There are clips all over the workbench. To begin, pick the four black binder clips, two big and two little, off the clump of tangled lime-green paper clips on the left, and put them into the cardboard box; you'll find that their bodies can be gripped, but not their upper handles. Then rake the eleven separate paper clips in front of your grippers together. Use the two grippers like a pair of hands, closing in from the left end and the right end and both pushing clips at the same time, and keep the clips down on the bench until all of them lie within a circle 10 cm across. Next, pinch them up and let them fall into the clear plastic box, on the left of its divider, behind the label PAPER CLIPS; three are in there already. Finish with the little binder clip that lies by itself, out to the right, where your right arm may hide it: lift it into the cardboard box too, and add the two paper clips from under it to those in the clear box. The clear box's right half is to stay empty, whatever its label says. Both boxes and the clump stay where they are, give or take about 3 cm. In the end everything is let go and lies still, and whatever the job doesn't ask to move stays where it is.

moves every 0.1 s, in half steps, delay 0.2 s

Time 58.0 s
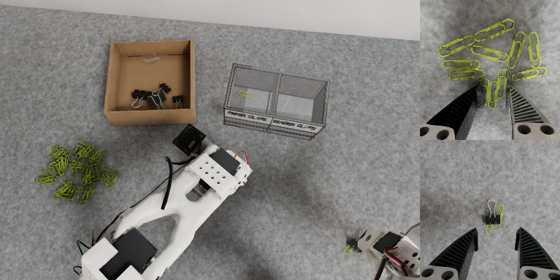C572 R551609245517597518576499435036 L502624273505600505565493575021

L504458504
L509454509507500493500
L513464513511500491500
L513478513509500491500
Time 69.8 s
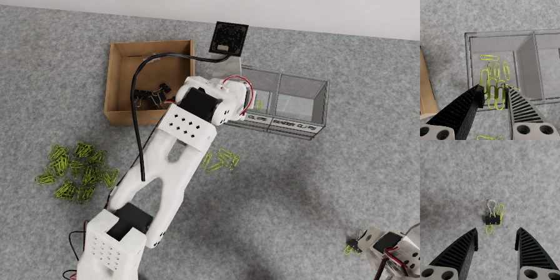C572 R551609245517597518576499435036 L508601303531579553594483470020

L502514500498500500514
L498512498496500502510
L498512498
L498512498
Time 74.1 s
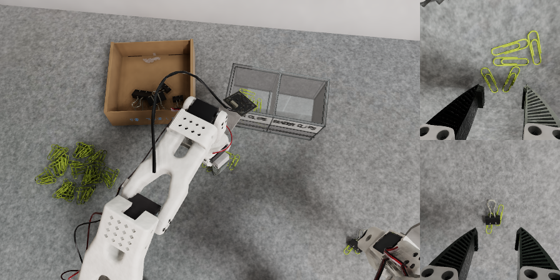C572 R551609245517597518576499435036 L492623279496599490570496429035

L498510496496498502495
L500506496498500502495
L500506496496500502492
L498506496498500502492
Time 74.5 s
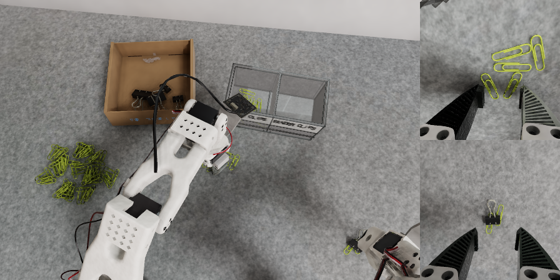C572 R551609245517597518576499435036 L492624279496599491570496429032

L497508494496498502492
L497508494496498502492
L495506494496500502492
L496506496496500502492
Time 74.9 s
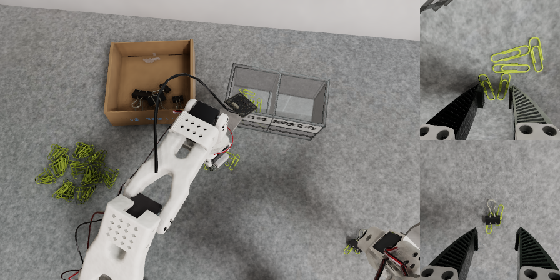C572 R551609245517597518576499435036 L493624279496600491570497429024

L496506498498498502492
L498504498498498500493
L498504498498500500494
L496504498498500500495
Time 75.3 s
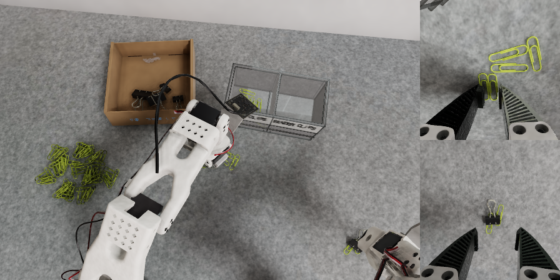C572 R551609245517597518576499435036 L493624279496599491570496428015

L496504498498500500495
L498484500500498500506
L500466502504498498500
L502458504506500497500
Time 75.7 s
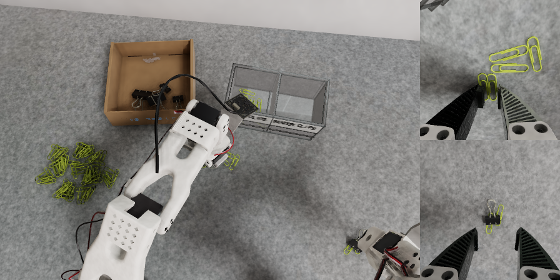C572 R551609245517597518576499435036 L493624279496599491570496428014

L506454503508502495500
L509466507510502495500
L511476509510502495500
L509482507508502495500
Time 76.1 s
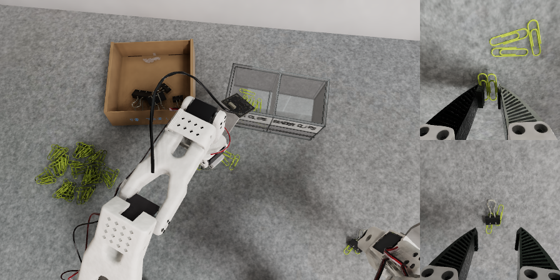C572 R551609245517597518576499435036 L491622277494599487571495429014

L509482507508502495500
L509484507508502495500
L509484507508502495500
L507488505506502497500
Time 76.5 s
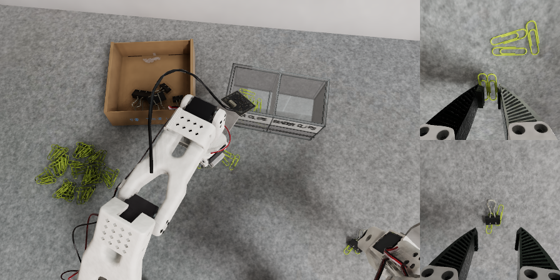C572 R551609245517597518576499435036 L491620278494599488571495429014

L504492502
L502494502
hold
hold
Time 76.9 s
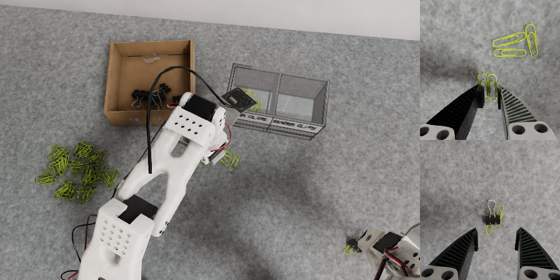C572 R551609245517597518576499435036 L492619279496599491571496429014

hold
L504488500504500498500
L506474501508500495500
L518444517525502486500
L524428526536504479500
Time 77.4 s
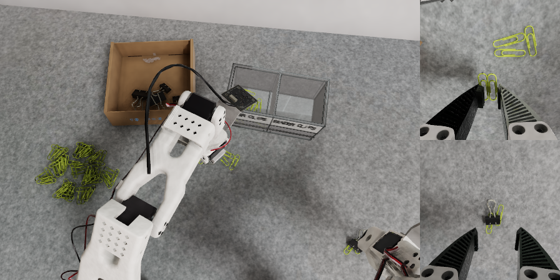C572 R551609245517597518576499435036 L492616280497600494570497429014

L529436536540502476500
L527456538536502479500
L525476530527502484500
L518486522519502488500
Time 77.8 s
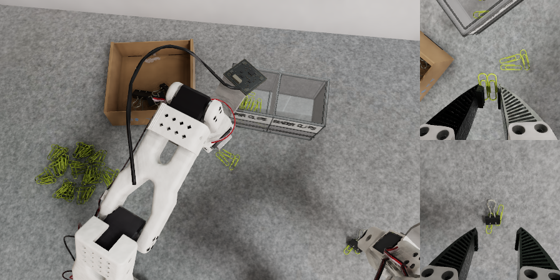C572 R551609245517597518576499435036 L496605285510598516570505428014

L527496536525502486500
L539500551536502479500
L541504559540502476500
L537514555534500479500
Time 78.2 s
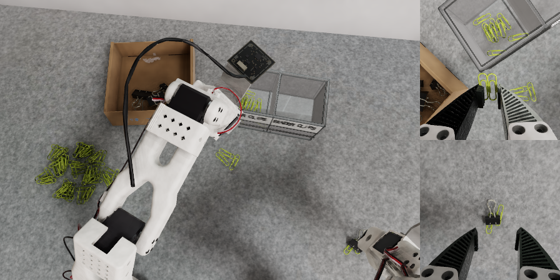C572 R551609245517597518576499435036 L502600294522590538570512430014

L530514542527500484500
L523508530521500486500
L513504515511500493514
L506510501500502500513
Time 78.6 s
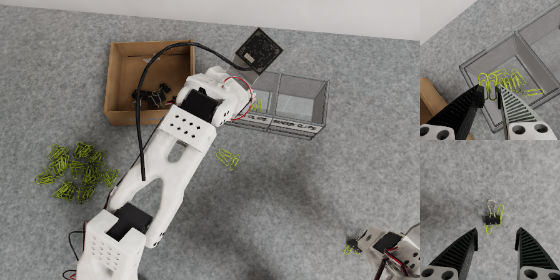C572 R551609245517597518576499435036 L509600305534573559573520434014

L504508498498502500510
L502508498
L502506498
L502504498
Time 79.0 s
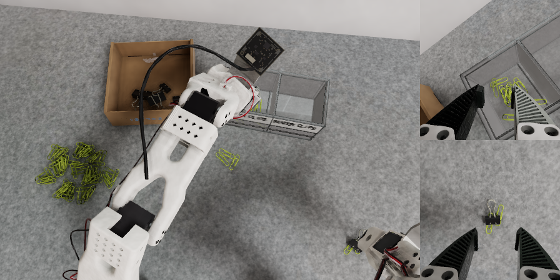C572 R551609245517597518576499435036 L509601306535571561573520435026

L502506498
L502504498
hold
hold
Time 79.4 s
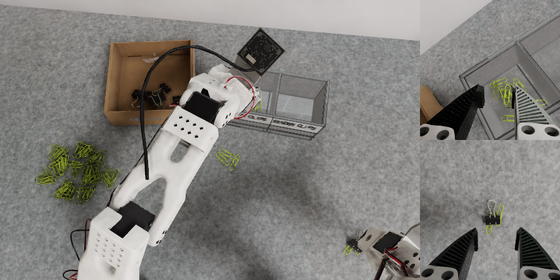C572 R551609245517597518576499435036 L510601306536570561573520434026

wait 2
L493494489490490497500
L488488479479482494500
L488484473469468487500
L490480475466456479500
L492488481474464484508
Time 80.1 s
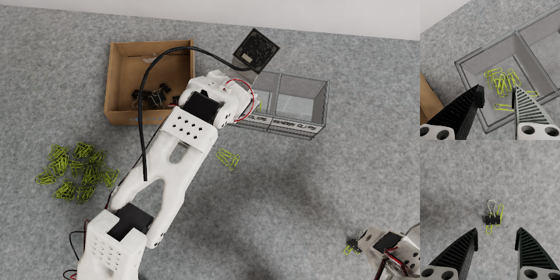C572 R551609245517597518576499435036 L508602303532577555580509440026

L495492486483474489508
L494496482479468488505
L494492480474460484500
L492500477469452487500
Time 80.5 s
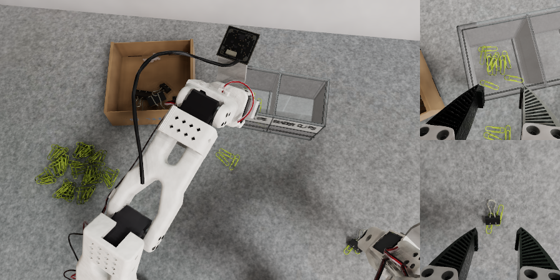C572 R551609245517597518576499435036 L507602298527585546592490463033

L490516473463448491500
L488520473463446493500
L490522473466446497500
L487532471464444501500
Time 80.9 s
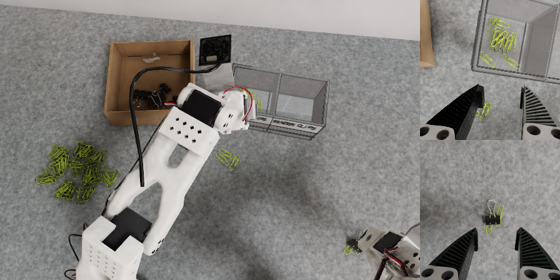C572 R551609245517597518576499435036 L505603293521592533597477503034

L487536469466444505500
L487538469468442507500
L487540469471440509500
L490544475477452510500
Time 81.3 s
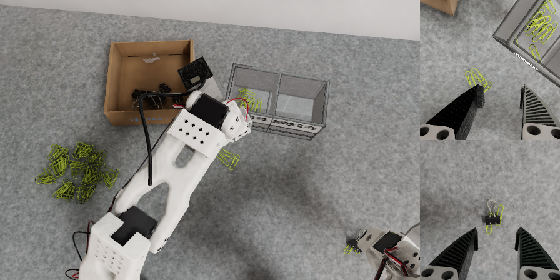C572 R551609245517597518576499435036 L502609287511598516586482548034

L494540482485464507500
L497534490492482505500
L498528498
L498516498
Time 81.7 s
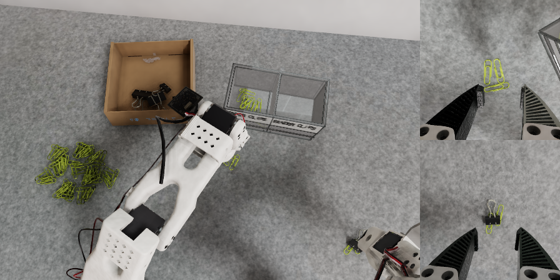C572 R551609245517597518576499435036 L501617283503600504567495574034

L498506498
hold
hold
hold
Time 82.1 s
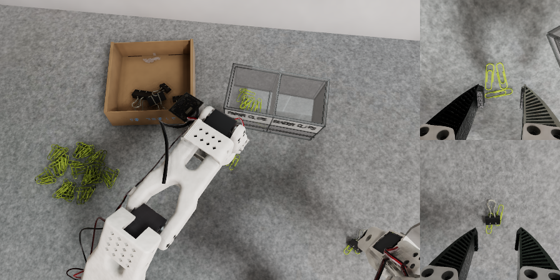C572 R551609245517597518576499435036 L501620282503600503566496575034

L494508505500496500495
L491516507500494500495
L490522503498494500495
L492522501
L494518501
L494516501
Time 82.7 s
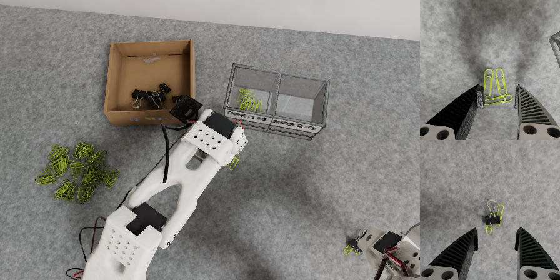C572 R551609245517597518576499435036 L500623283503600503565495576029

L496510502500498500495
L494506501498498502495
L492506497496498502492
L492506499496498502492
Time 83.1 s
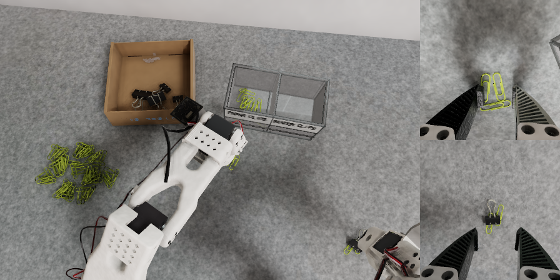C572 R551609245517597518576499435036 L501624284504600505565493576025

L494506499496498502492
L494506497496498502492
L494506497498498502493
L496504498498498502494
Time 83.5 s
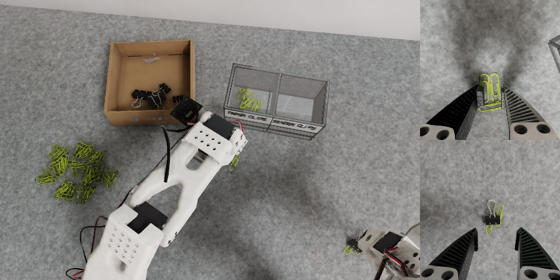C572 R551609245517597518576499435036 L501624284504600505565493576016

L496504496496498502495
L496504498498498502495
L500486500500500500506
L500466502502500498500
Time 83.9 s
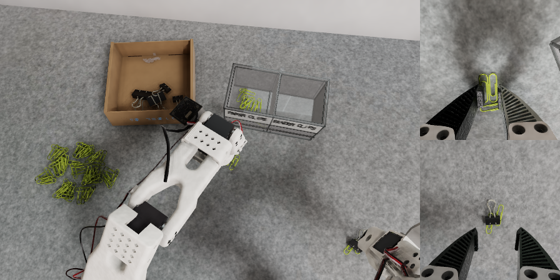C572 R551609245517597518576499435036 L501624284504600505565494576014

L505458506
L509454509508502495500
L513460513511502493500
L513472513511500493500
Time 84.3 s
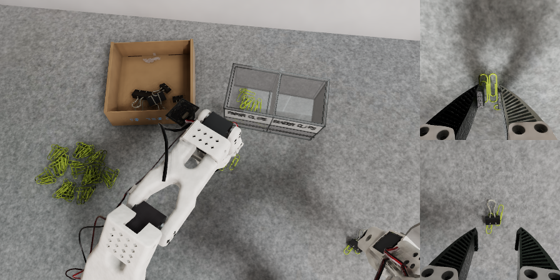C572 R551609245517597518576499435036 L498623281499600498564502577014

L511480511509502493500
L509480509509502493500
L511480509509502493500
L511480509509500493500
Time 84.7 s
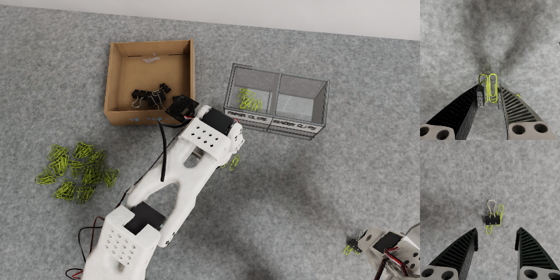C572 R551609245517597518576499435036 L499621282500600499564501577014

L507490505
L504492504
L504496502
L502498502
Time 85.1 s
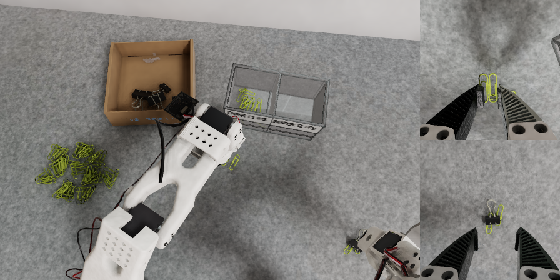C572 R551609245517597518576499435036 L499619282502600501564498577014

hold
hold
L500486502500502500500
L498476502498504502500
L501452510510514495500
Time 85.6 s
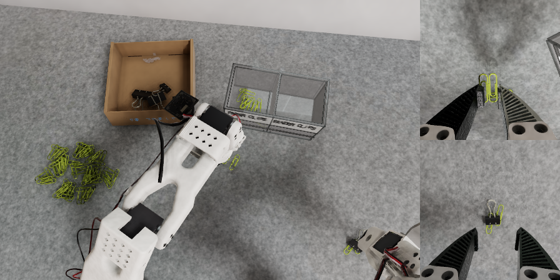C572 R551609245517597518576499435036 L499618283503600503564496577014

L504436518521522490500
L502442520525536490500
L502458522528548496500
L502476518522550500500
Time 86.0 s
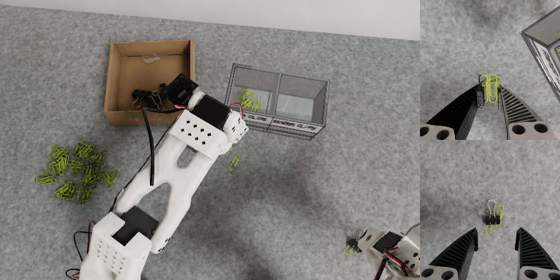C572 R551609245517597518576499435036 L500608285508599512572486568014

L499490514516544505500
L499496512512536505500
L499498512510530505500
L502496518519540506500
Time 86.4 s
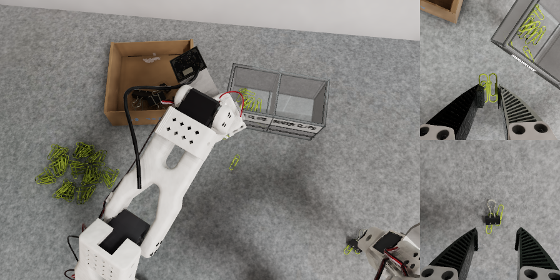C572 R551609245517597518576499435036 L501603289514596522589478540014

L504492524527550508500
L509502529529546505500
L513508537532538503500
L522510546534522497500
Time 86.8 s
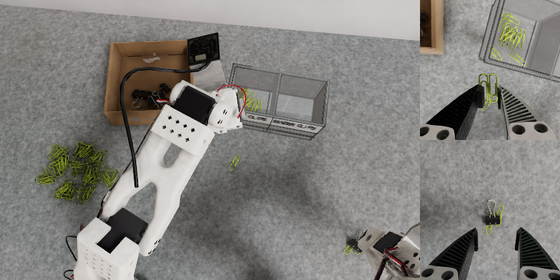C572 R551609245517597518576499435036 L503601293520592534597477503014

L531508553535510487500
L524518540525504488500
L518516526517502490500
L507516509506500497514
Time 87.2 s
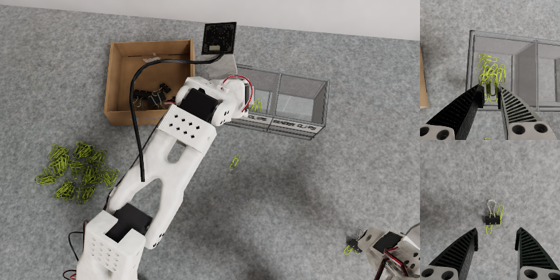C572 R551609245517597518576499435036 L508600303531578554595474483014

L502518500496502502513
L500510498496500502510
L498510498
L498508498
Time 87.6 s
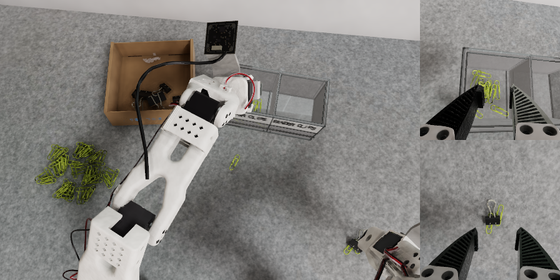C572 R551609245517597518576499435036 L510601306534574558594471482025

L500508498
L500504498
L500504498
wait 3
L499492486496504504500
L497480470493508509500
L497482464489510511495
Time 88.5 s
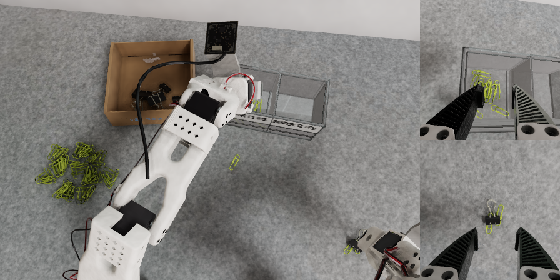C572 R551609245517597518576499435036 L509602306533575557594472482026

L499486464487512513495
L497502462483512516495
L499500464487514513500
L497516446478520520500
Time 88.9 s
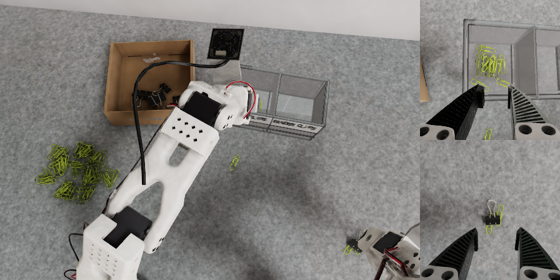C572 R551609245517597518576499435036 L508602298528584546596479479022

L492538428466524529500
L491556424464526529500
L490564431468524527500
L494556450478516518500
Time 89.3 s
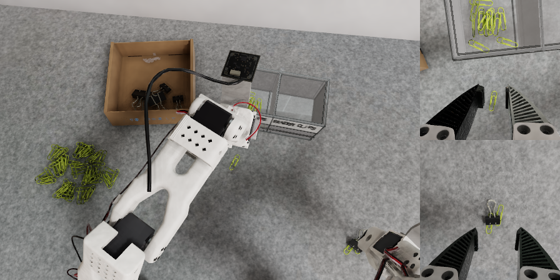C572 R551609245517597518576499435036 L506608287518595525594490469021

L500542472489512509500
L501530488496506504500
L499528492
L500514498
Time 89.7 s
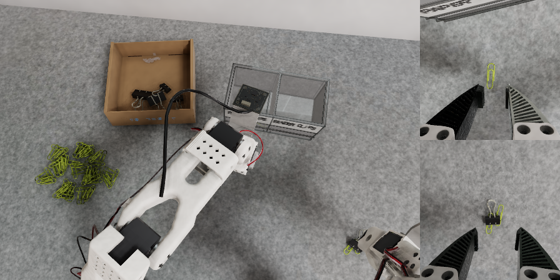C572 R551609245517597518576499435036 L505617278510599511592495460021

L502506496
L502500498
hold
L500508502500500500495
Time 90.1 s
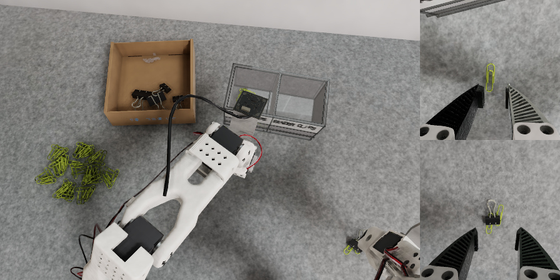C572 R551609245517597518576499435036 L505620278509599511592496460021

L496516502500500500495
L496520502500500500492
L496520502500500500494
L498518498
L498514498
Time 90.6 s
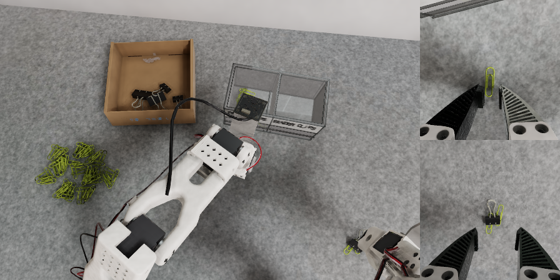C572 R551609245517597518576499435036 L505623278509599511591496460014

L498508500500500500495
L498506500500500500495
L496506498498500502495
L496506498498500502495
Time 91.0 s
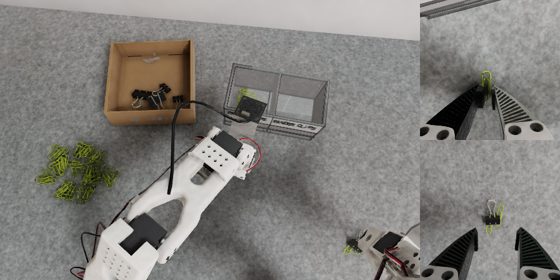C572 R551609245517597518576499435036 L506624278510599512591496459008

L498506498498500502495
L496506498498500502495
L500486500500500500506
L500468502
L502460504
